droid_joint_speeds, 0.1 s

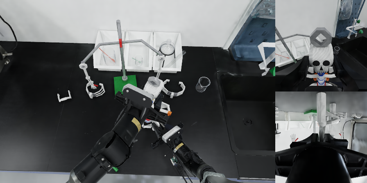R joints 17 113 -40 -24 -57 11, 411 -88 91, 77 61 -20, -62 79 0, 8. L joints -45 104 -103 34 31 -38, 425 -44 349, 85 -42 -33, -45 -89 -2, 45. Camera 170 -13 839, 47 2 -88, 4 -100 0

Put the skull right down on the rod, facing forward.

[0.00, 0.00, 0.00, 0.00, 0.00, 0.00, 1.00, 0.00, 0.00, -0.01, -0.01, 0.01, 0.01, 1.00]
